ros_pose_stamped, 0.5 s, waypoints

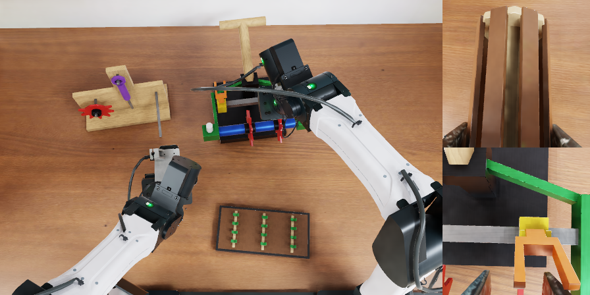R 419 -68 167, 47 6 -88, 13 -99 0, 29. L 278 182 64, 60 17 -78, 12 -99 -12, 43. Camera 25 41 881, 37 2 -93, 0 -100 -2
right_pose: {position: {x: 0.4194, y: -0.0679, z: 0.1672}, orientation: {x: -0.967, y: -0.064, z: -0.246, w: 0.017}}
right_gripper: {position: 0.0290}
left_pose: {position: {x: 0.2784, y: 0.1821, z: 0.0635}, orientation: {x: -0.943, y: -0.038, z: -0.322, w: 0.075}}
left_gripper: {position: 0.0431}

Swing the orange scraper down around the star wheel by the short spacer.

right_pose: {position: {x: 0.4233, y: -0.0671, z: 0.1751}, orientation: {x: -0.965, y: -0.059, z: -0.257, w: 0.019}}
right_gripper: {position: 0.0291}
left_pose: {position: {x: 0.2953, y: 0.1869, z: 0.0771}, orientation: {x: -0.936, y: -0.048, z: -0.339, w: 0.082}}
left_gripper: {position: 0.0322}
